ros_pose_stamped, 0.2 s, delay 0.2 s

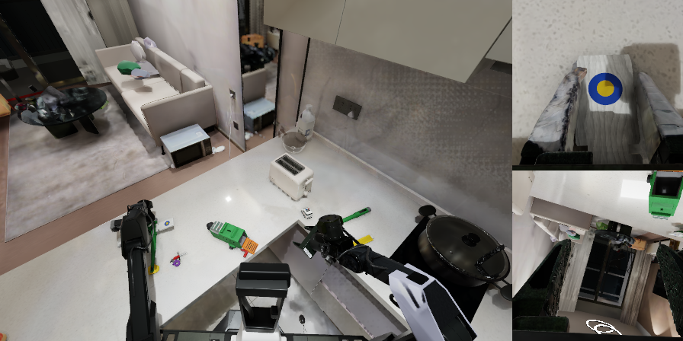R 328 -141 246, 59 45 -67, -73 65 -21, 65. L 392 649 15, -28 73 -62, 94 35 -2, 44. Camera -50 2 966, 70 3 -72, 4 -100 0
right_pose: {position: {x: 0.3282, y: -0.1412, z: 0.2456}, orientation: {x: -0.413, y: 0.815, z: 0.075, w: 0.398}}
right_gripper: {position: 0.0654}
left_pose: {position: {x: 0.3920, y: 0.6491, z: 0.0153}, orientation: {x: -0.518, y: -0.735, z: -0.242, w: 0.364}}
left_gripper: {position: 0.0439}

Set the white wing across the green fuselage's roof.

right_pose: {position: {x: 0.3283, y: -0.1412, z: 0.2456}, orientation: {x: -0.413, y: 0.816, z: 0.075, w: 0.398}}
right_gripper: {position: 0.0653}
left_pose: {position: {x: 0.4245, y: 0.5984, z: 0.0590}, orientation: {x: -0.598, y: -0.660, z: -0.307, w: 0.336}}
left_gripper: {position: 0.0313}
